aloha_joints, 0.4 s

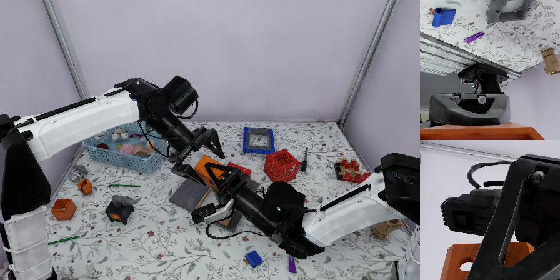R joints 69 104 41 72 21 -104, 227 23 233, 67 73 15, -25 3 97, 48. L joints -44 109 105 -64 41 -103, 233 24 242, -24 -67 -70, 80 -54 25, 85. Camera -184 17 678, 77 1 -64, 1 -100 -1
[-0.763, 1.904, 1.839, -1.115, 0.722, -1.795, 0.91, 1.197, 1.822, 0.717, 1.256, 0.370, -1.820, 0.51]

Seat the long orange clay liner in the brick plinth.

[-0.776, 1.904, 1.816, -1.108, 0.717, -1.810, 0.92, 1.197, 1.822, 0.717, 1.256, 0.370, -1.820, 0.37]
